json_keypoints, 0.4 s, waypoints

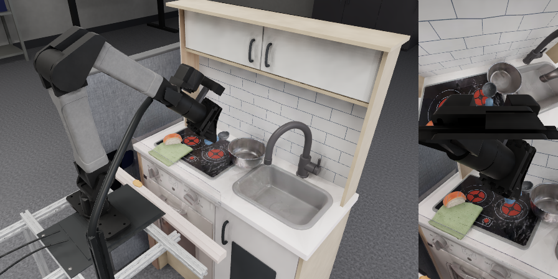R 369 -44 150, 72 -23 -66, -26 -96 5, 16. Camera -245 -619 682, 61 58 -54, 69 -73 0
{"arm": {"points": [283.2, -17.2, 229.1, 373.8, -27.0, 149.0, 364.3, -61.9, 150.7]}}

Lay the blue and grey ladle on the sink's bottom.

{"arm": {"points": [231.7, -93.6, 227.3, 305.2, -136.3, 142.0, 294.4, -153.1, 143.4]}}
